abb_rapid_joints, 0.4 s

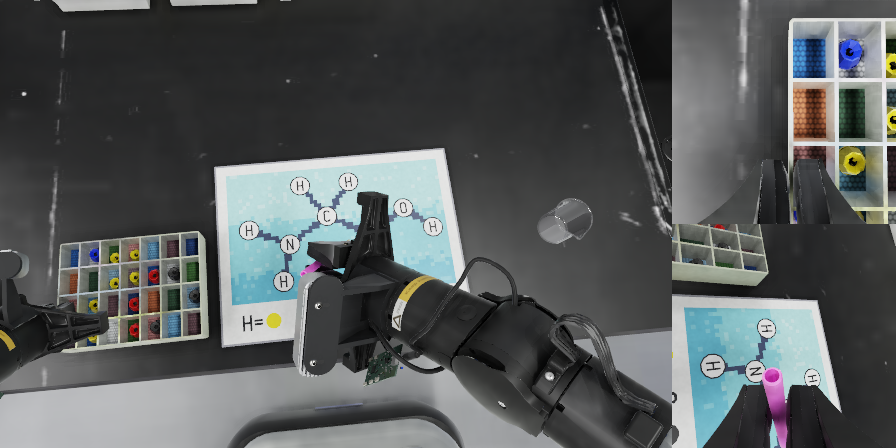R joints 44 97 -64 16 18 -59, 311 38 155, 48 54 -69, 86 -12 51, 6. L joints 11 89 -39 -7 25 16, 298 345 47, 38 1 -93, 2 -100 0, 2. Camera 218 48 632, 27 -6 -96, -9 -100 4
T_ROB_R: MoveAbsJ [44.3,97.5,-64.4,15.9,17.6,-58.9], vmax, fine, tool0;
T_ROB_R: g_MoveTo 6.1;
T_ROB_L: MoveAbsJ [11.5,89.3,-38.7,-7.4,25.5,16.0], vmax, fine, tool0;
T_ROB_L: g_MoveTo 2.0;

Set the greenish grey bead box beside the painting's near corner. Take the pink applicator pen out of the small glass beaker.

T_ROB_R: MoveAbsJ [44.4,97.5,-64.4,15.9,17.6,-58.8], vmax, fine, tool0;
T_ROB_R: g_MoveTo 0.0;
T_ROB_L: MoveAbsJ [11.5,90.9,-37.4,-8.3,22.6,17.1], vmax, fine, tool0;
T_ROB_L: g_MoveTo 0.0;
